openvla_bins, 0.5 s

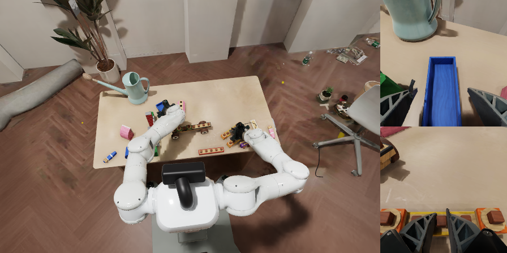R 275 28 1419, -41 -18 89, 80 -54 26, 13. L -173 -111 1464, -37 -19 91, 84 -49 24, 71. Camera 1304, -2 -46 -89

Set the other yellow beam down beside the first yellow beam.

125 131 128 128 128 128 0 128 128 128 128 128 128 220
